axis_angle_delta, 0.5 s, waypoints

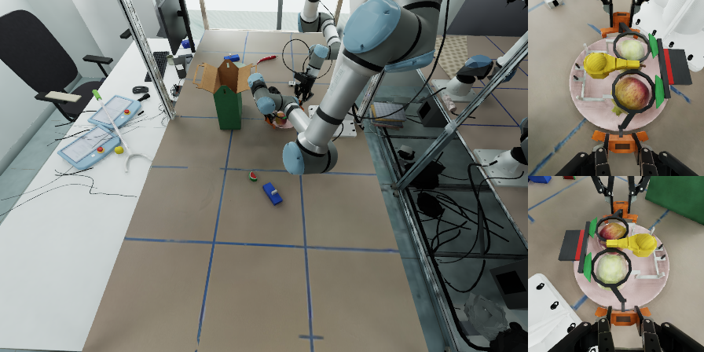R 196 -84 72, 30 27 -92, 65 -76 -1, 39. L 377 75 69, -24 -21 -95, -67 74 0, 39. Camera 388 1115 996, 1 -56 -83, -100 -3 1

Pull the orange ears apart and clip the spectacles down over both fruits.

right position: 0.0 0.0 -0.7; rotation: -0.79 0.48 0.38 0.2; gripper: 0.0
left position: -0.1 -0.1 -0.8; rotation: 0.71 0.22 0.67 0.2; gripper: 0.0
